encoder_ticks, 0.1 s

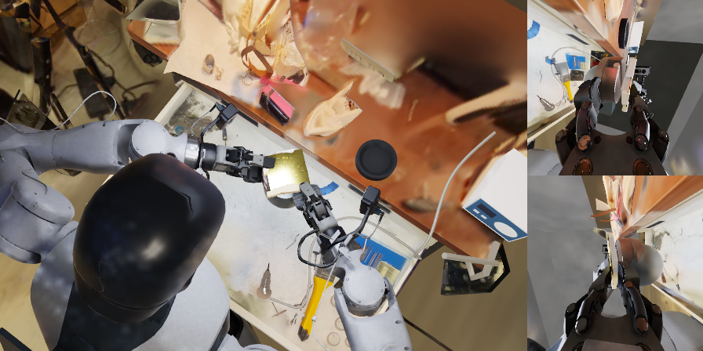R joints 39 -7 -50 -132 76 -6 11, 371 -100 368, 48 86 -18, -8 -16 -98, 10. L joints 62 -44 -51 -133 -50 32 -2, 369 -6 347, 49 -83 -27, 14 -23 96, 47. Camera 37 -237 1659, 23 16 -96, 58 -81 0
2497,1969,1477,545,2912,1982,2175,10,2756,1552,1465,537,1475,2409,2031,47

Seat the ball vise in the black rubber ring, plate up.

2518,1978,1495,546,2939,1996,2197,0,2732,1533,1454,533,1461,2422,2033,1
